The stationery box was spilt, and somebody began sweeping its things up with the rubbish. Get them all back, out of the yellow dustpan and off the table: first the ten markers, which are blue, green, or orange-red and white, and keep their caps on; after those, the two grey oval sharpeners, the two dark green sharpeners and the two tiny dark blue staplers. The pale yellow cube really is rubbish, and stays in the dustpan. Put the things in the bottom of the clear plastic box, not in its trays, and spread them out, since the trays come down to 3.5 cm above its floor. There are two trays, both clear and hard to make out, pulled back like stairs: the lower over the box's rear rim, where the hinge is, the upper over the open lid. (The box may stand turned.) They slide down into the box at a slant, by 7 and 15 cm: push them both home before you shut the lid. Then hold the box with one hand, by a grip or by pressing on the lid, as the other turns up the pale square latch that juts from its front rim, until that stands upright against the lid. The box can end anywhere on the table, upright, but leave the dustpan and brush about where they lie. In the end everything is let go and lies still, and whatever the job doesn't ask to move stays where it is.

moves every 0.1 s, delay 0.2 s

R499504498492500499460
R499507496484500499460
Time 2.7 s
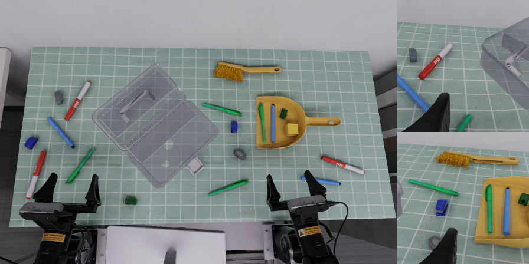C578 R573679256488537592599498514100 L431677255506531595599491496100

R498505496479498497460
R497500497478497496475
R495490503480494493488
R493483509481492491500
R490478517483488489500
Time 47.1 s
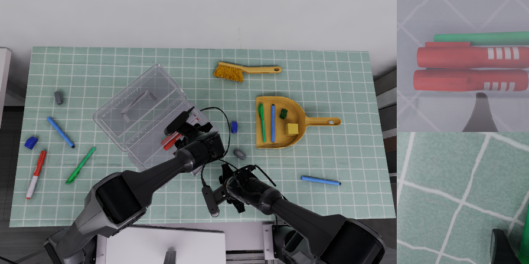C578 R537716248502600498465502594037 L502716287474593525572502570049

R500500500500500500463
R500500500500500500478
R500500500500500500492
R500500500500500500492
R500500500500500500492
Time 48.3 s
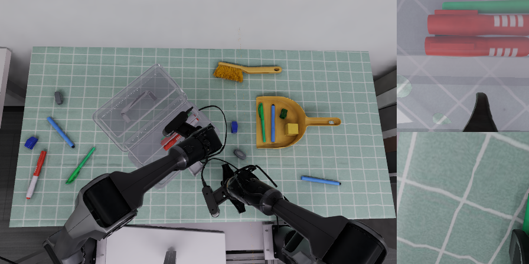C578 R537715248502600498465502594009 L506708281490599511572500570049

R496475505 L500456494497503487500
R491469511502497503492 L482454493499506489500
R487464516504495504492 L465455491500510493500
R484467519505493504492 L456468491499511497500
R484472520505493504492 L457479492499511499500
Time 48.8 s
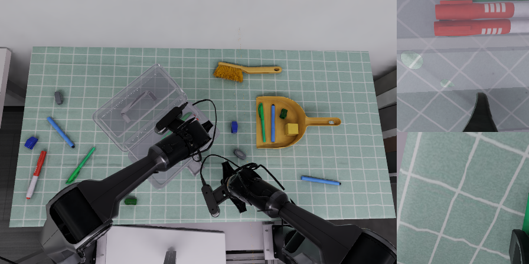C578 R535706250500600500463500593009 L502693278502600509575493565049

R486476520504493504492 L458487492498511500500
R491482514503495503492 L473491494498507499500
R490485515503495502492 L473493494499507499500
R488485516504495503492 L469495493499508498500
R485484520505494504492 L462495492499510498500
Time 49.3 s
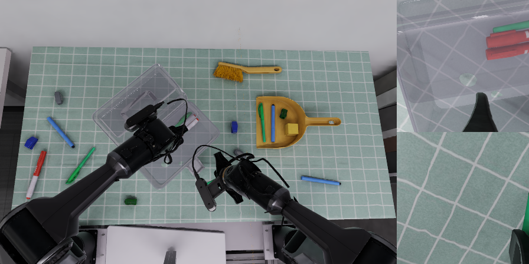C578 R529699257495600505456493589009 L485688275501600506583496556049

R490488516504495502492 L474495496500508497500
R489490517504495502492 L474495497501508497500
R486492520505494503492 L470496496501509497500
R483491523506493504492 L464496495501510497500
R488492518504495503492 L476496498502507497500
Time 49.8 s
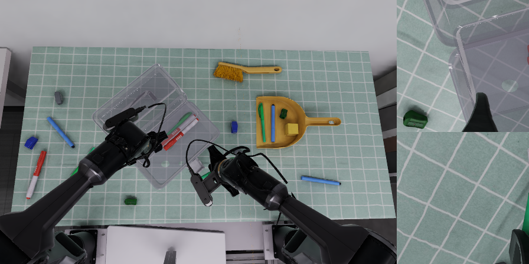C578 R524696262491599510450487586009 L470687271499600502589500545049

R486493520505495503492 L476496498502508497500
R484494523506494504492 L472496497502509497500
R480494526507493505492 L464497496502510497500
R485493521506495504492 L476497498502507497500
R485494521506495504492 L476499498502508497500
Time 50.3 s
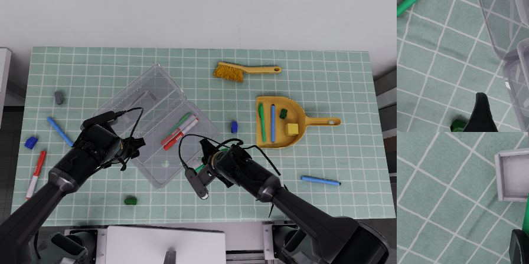C578 R518695269487598514443481580009 L455687268499600501594501535049

R484495522507494504492 L472501498502509497500
R481495526508493504492 L464503497502510497500
R485494521507495504492 L476502499503508497500
R485495522507495504492 L476503499503508497500
R484495524507495504492 L472504499503508497500
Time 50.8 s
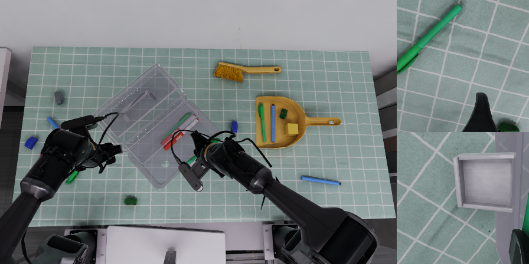C578 R513696275483597518439475575009 L442688265499600499597501525049

R481496527508494504492 L465506498503510498500
R486495521507495503492 L476504500504508498500
R492494514505497503492 L475504500504508498500
R496493509503499502492 L471505500504508498500
R497493508 L464507499503510498500
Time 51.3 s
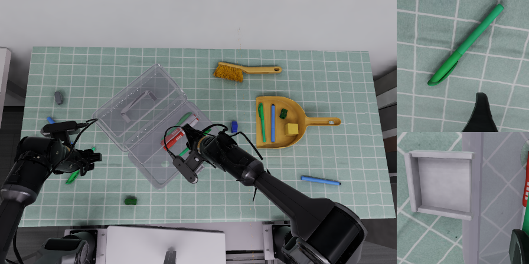C578 R507697281478595523434468568009 L429691262499600498599501514049

R498493507 L475504501504508498500
R498493507 L474504501504508499500
R498494506 L469506500503508499500
R499496503 L462508499503509499500
R499498501 L474507501503508499500
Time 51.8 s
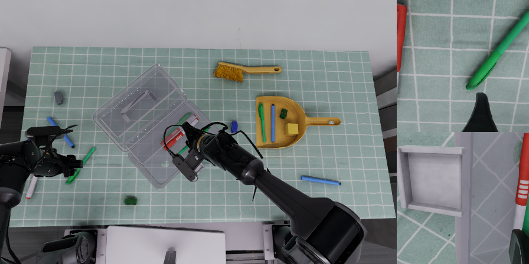C578 R507696282477594524435467568009 L416693260500600497600500504049

L473508500503508499500
L469509499502508499500
L464510499502509499500
L472507501503507500500
L475505504504506500500
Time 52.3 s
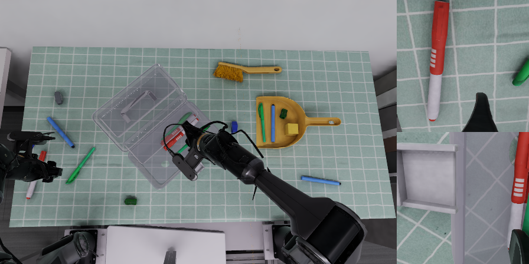C578 R506695283477594525435466568009 L401697256501600495600499491049

L477504506504505501500
L477504506504505501500
L480504506504504501500
L483503506504503501500
L485502507504503501500
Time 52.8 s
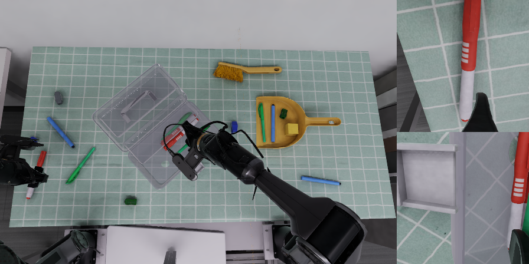C578 R506695283477594525435466568009 L394700254501600495599498484049

L486501507504502501500
L487501507504502501500
L488501507504502501500
L488501507504502501500
L490500507504501501500
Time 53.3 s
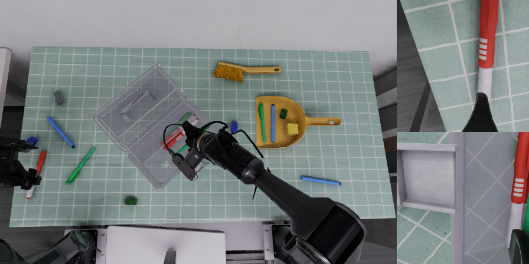C578 R506695283477594525435466568009 L390701253501600495598498480049

L492499508504500501500
L494499508504499501500
L495499508504499501500
L496499508504499501500
L496498508504499501500
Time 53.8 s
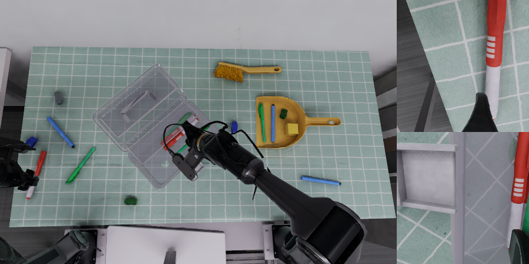C578 R506695283477594525435466568009 L388702253501600495598498478049

L496499507
L498499504
L499500502
hold
hold
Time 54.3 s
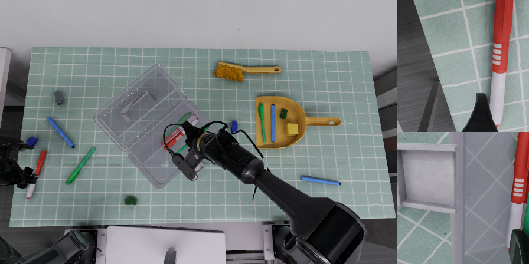C578 R506695283477594525435466568009 L387701255500600498598499479049

hold
R498510504 L499511501499499500492
R496521508 L498522501499498500492
R495528511 L499528501500498500495
R496528510 L501528499499498499500
R498525508 L502524498499497499500
R499516505 L502515498
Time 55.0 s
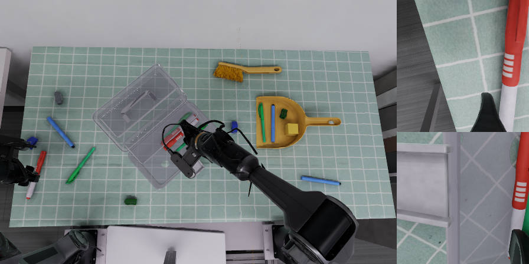C578 R505700285476594525435465567009 L385708256500600499598500479042

R499514505 L503512497
R500513504 L504512497
R500513504 L504513496
R500513504 L504512496
R499512504 L504511497
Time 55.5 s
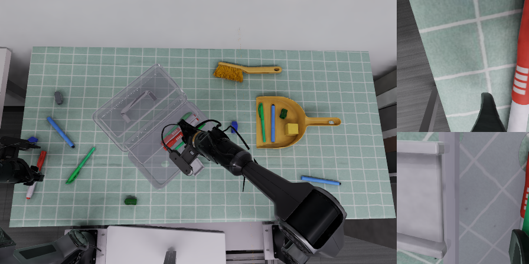C578 R504707287477594525434465567009 L385714257500600499598500481042

R499512504 L504511497
R499511504 L504511496
R500508503 L504508496
R501506502 L504505496
R502504501 L504503496
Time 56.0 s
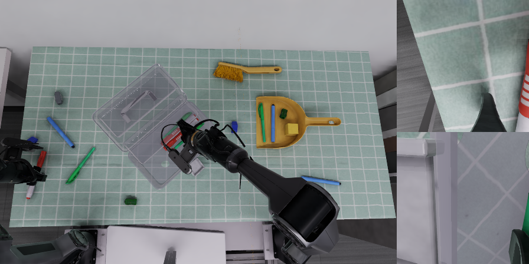C578 R503710288477594525434465567009 L385717257500600499598500481042

R502504501 L504503496
R501504500 L504503496
R501504500 L504503496
R501503500 L504502496
R501502500 L504502496
L503502496
L503502496
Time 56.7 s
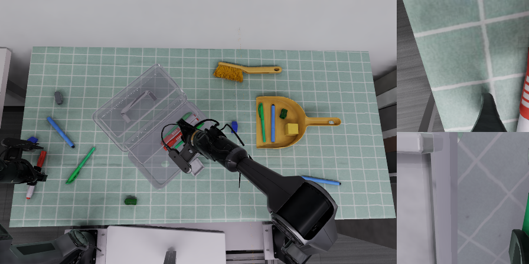C578 R503711289477594525435466567009 L385717257500600499598500481041

L504502496
L504502496
L503502496
R500501500500500500514 L504502496499500499460
R500501500500500500511 L504502496499500499460
R500500500500500500507 L503502497499500499474
L503501498499500499486
L502501498499500499486
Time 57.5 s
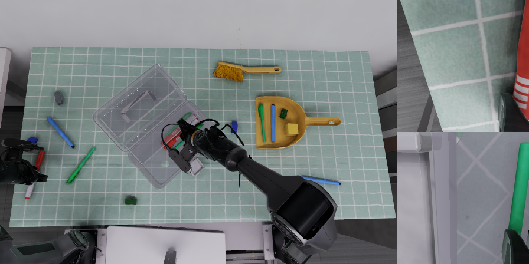C578 R503711289477594525435466567020 L385717256500600499598500482015

L502501498499500499486
R503489495 L502492498
R505477491 L503483498
R511462486499502500500 L507471499
R516453482497504500500 L510460502500501501490
R521463485494510500500 L519459507502504502490
R524476491492516501500 L527463508502506503490
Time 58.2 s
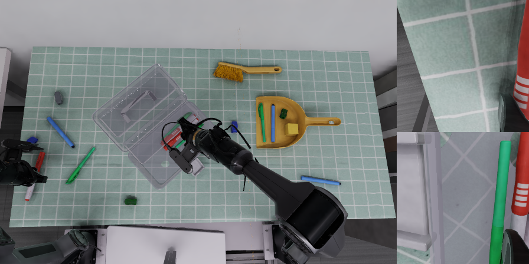C578 R504700287475593527436463567020 L388712255502600498598498482015

R519488496493515501500 L523473506502505502490
R518492500493516502500 L526477505501505502490
R519494501492518502500 L530478504501505502490
R516495501493515502500 L526481503500505502490
R516495502493516502500 L528480503500505503490
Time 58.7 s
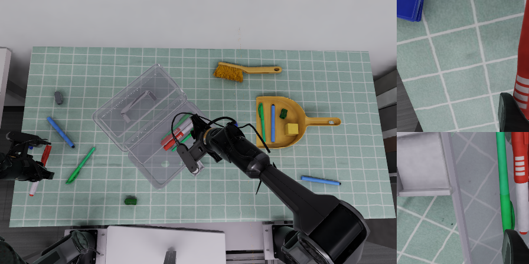C578 R513695286479595523451470582020 L399702260500600501597500476015

R517494503493518503500 L531478503501505503490
R514494502495516502500 L526480503501504503490
R515494503495516502500 L527479503501505503490
R517495503494518502500 L530478505501505503490
R515495503494516502500 L524479505502505503490
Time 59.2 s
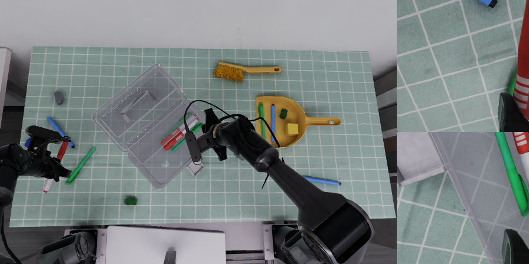C578 R519695288481596520470476592020 L412696261499600501595502470015

R515495503494517502500 L525476507503504503490
R516495502494518502500 L529474508503505504490
R514496502495515501500 L524477507503504504490
R515496502495516501500 L525476507505504503490
R517496503494518501500 L529475508506505503490
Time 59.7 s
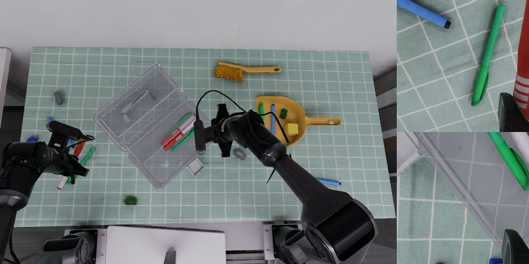C578 R525695290483597518491481598020 L424691263497600502593504464015

R515497502494516501500 L525477508506504503490
R516497503494517501500 L527478509506504503490
R517499503494518501500 L531479509507505503490
R514500501495516501500 L526481508506504502490
R515501501494517501500 L528485509506504502490
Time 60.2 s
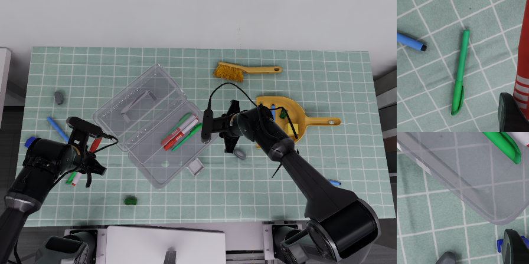C578 R532694293486598515515487598020 L438685266494600508590509457015

R517502502493518500500 L532488509505505502490
R515502501494516500500 L528490509505505502490
R515502502494517500500 L530492510504505502490
R517502502494518500500 L534493511504505502490
R515502501494516500500 L529494510503504502490
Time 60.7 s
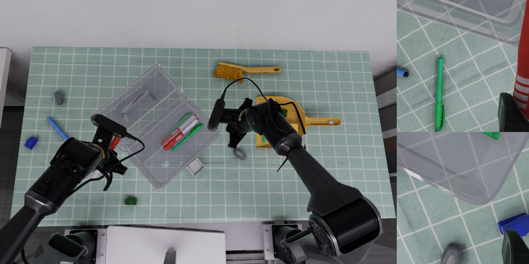C578 R538695295488598513537493593020 L451682268494599513587512452015

R516502502494516500500 L531495510503504502490
R517502502494518500500 L534496511503505503490
R514501502495516500500 L529496510503505502490
R515502502495517499500 L531497510503505502490
R517502502494518499500 L534497510503505503490
